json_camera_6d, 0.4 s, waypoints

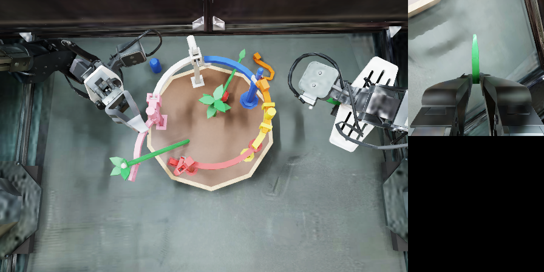R 260 -62 604, 1 -16 99, 43 -89 -15, 8. L -112 -13 579, 75 64 -17, 2 24 97, 9. Camera 718, -1 -22 -98
{"right": {"position": [0.260, -0.062, 0.604], "rotation": [-0.903, -0.425, -0.057, 0.429, -0.892, -0.146], "gripper": 0.008}, "left": {"position": [-0.112, -0.013, 0.579], "rotation": [-0.661, 0.732, -0.166, 0.017, 0.235, 0.972], "gripper": 0.009}}

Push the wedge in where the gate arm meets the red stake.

{"right": {"position": [0.267, -0.063, 0.566], "rotation": [-0.989, -0.150, 0.002, 0.141, -0.935, -0.325], "gripper": 0.000}, "left": {"position": [-0.111, -0.012, 0.577], "rotation": [-0.576, 0.797, -0.183, 0.014, 0.233, 0.972], "gripper": 0.000}}
